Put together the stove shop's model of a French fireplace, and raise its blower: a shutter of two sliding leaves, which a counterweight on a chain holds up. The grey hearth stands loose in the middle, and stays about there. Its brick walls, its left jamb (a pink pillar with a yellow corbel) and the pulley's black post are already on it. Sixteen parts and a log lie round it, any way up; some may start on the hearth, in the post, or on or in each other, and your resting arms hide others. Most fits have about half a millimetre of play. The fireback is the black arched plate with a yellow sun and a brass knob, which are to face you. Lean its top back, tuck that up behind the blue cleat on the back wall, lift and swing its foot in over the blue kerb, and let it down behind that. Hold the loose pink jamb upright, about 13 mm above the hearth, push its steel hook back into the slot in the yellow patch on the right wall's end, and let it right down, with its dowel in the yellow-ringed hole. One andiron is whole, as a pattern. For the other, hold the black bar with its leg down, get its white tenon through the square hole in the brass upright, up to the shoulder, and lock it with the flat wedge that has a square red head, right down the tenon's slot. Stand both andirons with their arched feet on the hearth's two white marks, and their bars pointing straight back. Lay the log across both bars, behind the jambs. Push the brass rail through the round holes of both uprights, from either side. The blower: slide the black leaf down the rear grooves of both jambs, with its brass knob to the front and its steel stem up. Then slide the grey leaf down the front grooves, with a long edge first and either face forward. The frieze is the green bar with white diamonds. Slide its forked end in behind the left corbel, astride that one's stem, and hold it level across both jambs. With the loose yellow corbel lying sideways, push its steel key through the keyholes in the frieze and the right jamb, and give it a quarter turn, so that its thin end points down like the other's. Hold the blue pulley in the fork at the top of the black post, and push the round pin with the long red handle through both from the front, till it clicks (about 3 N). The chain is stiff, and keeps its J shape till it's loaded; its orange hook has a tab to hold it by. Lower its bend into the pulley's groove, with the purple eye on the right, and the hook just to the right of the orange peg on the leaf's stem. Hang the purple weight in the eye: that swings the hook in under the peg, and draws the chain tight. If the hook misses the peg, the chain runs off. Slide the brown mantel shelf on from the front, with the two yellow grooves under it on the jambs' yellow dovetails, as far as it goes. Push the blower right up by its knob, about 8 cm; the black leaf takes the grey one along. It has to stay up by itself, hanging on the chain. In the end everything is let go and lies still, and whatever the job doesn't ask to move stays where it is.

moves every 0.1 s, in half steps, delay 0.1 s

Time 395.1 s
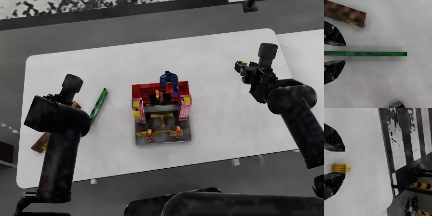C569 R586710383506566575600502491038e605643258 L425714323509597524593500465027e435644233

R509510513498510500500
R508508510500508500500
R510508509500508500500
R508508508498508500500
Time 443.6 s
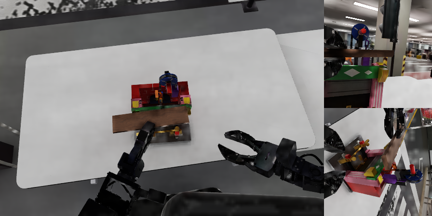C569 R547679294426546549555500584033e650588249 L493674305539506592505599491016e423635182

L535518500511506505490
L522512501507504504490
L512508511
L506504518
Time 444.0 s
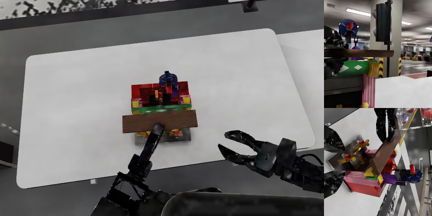C569 R547679294426546549555500584033e650588249 L499678305542502591501600497016e427640184

L504502519504502501490
L504502517
L503502515
L504502515
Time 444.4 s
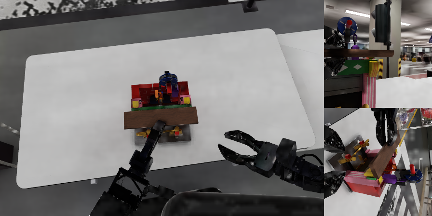C569 R547679294426546549555500584033e650588249 L500679308543501590501600498016e428641187

L504504515501500502490
L503502511
L501500504
hold
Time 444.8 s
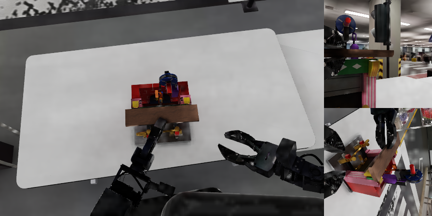C569 R547679294426546549555500584033e650588249 L500680310543501590500600499016e429643189

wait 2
L501500504
L502502509
L502504509
L502506509502502499490
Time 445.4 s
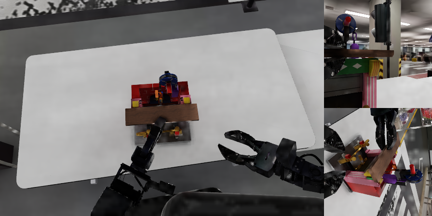C569 R547679294426546549555500584033e650588249 L500680311543501590500600499016e430643189

L501504506
hold
hold
hold
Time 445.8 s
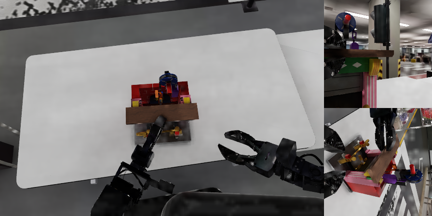C569 R547679294426546549555500584033e650588249 L500681312543500590500600500016e430644190

L501498502
L501498504
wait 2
L501502504
L500502508
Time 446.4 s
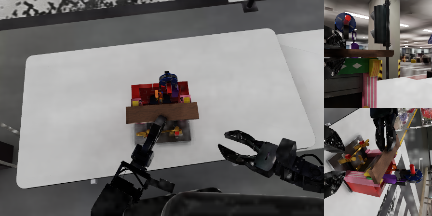C569 R547679294426546549555500584033e650588249 L501681313543500590500600500016e430644191

L500500508
L500500508
L500500510
L500498510
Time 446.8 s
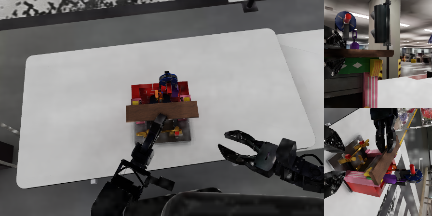C569 R547679294426546549555500584033e650588249 L500681315543500590500600500016e431644192

L501498506
hold
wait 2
L501498506
L499498512
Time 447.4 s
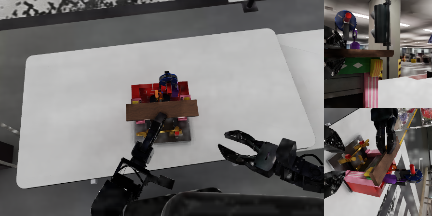C569 R547679294426546549555500584033e650588249 L500681316543500590500600500016e431645193

L499498514
L499498512
L499498512
L499498512
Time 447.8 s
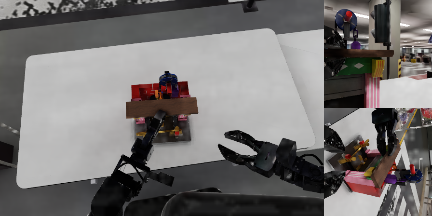C569 R547679294426546549555500584033e650588249 L500681318543500590500600500016e431645194

L500498510
L500498508
L500500500
hold
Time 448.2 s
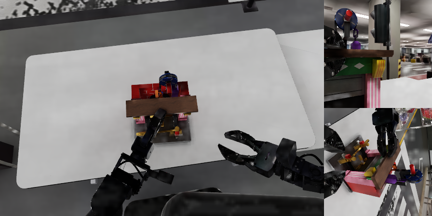C569 R547679294426546549555500584033e650588249 L500681319544500590500600500016e431645195

L499500498
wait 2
L499500498500500500517
L499500498500500500517
L499500498500500500515
L499504498498500501506
L499504498
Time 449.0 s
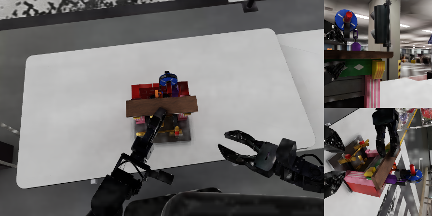C569 R547679294426546549555500584033e650588249 L500680319544499590501600500031e431645195

hold
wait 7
L486500474
L473500448500500498500
L478502454
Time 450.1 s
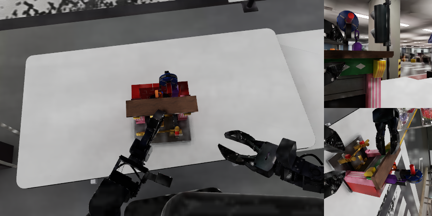C569 R547679294426546549555500584033e650588249 L498681315544500590500600500031e429644193

L478500464487498487500
L469496466477496476500
L467496465473496475500
L472496471473496475500
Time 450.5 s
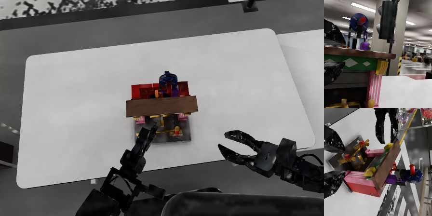C569 R547679294426546549555500584033e650588249 L492681307542506591512599488031e424638186

L474494473474496473500
L474494473474496473500
L485494484487498487500
L487496487489498487500
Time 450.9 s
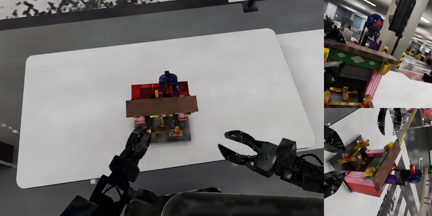C569 R547679294426546549555500584033e650588249 L486681302541515590530591471031e418632181

L483498484483498484500
L481496485483498486500
L492496492492498492500
L496496493494500492500
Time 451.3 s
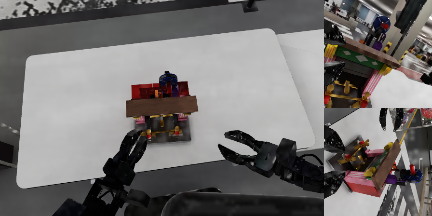C569 R547679294426546549555500584033e650588249 L483681299541521589539584462031e415628179

L492498490490500489500
L488498491490498489500
L490498491492498492500
L492498490492498492500
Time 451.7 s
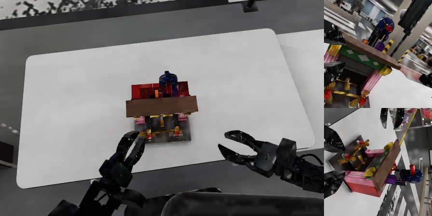C569 R547679294426546549555500584033e650588249 L481681298542524588545579457031e413625178

L494496492494500492500
L499498496
hold
hold
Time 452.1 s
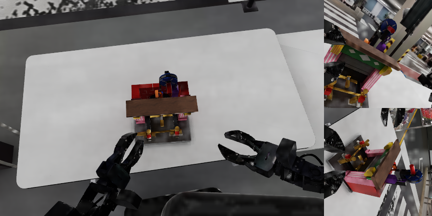C569 R547679294426546549555500584033e650589249 L480680297542525587548575455031e411623178

hold
R481512510493512494500 L490500491490498489500
R462524522484524490500 L479500483480496481500
R443520523483526494500 L474496479476496480500
R442520525483526492500 L477494478477496478500
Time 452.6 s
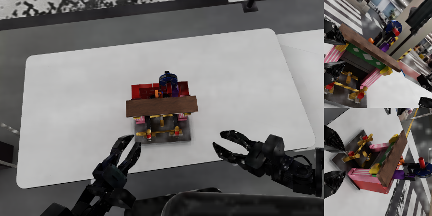C569 R543684296435554553564503577033e648595248 L477681294543530585555565449031e409619177

R441528521483526492500 L477494478478496478500
R436530519485526492500 L477498478478498480500
R458518511491516496500 L485498486486500488500
R456516510492514498495 L484498488488498489500
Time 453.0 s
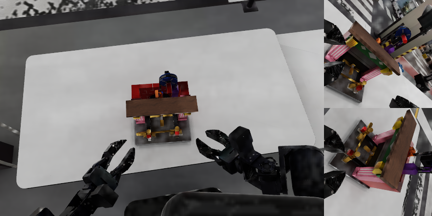C569 R532691299449565557578507563033e641615246 L472680290546537581565547441031e404611177

R452530511487522493495 L483498484483496484500
R449522506488516497500 L485498486486498488500
R448516510490516498500 L485498486487498487500
R444520511489524495500 L481498483483498484500
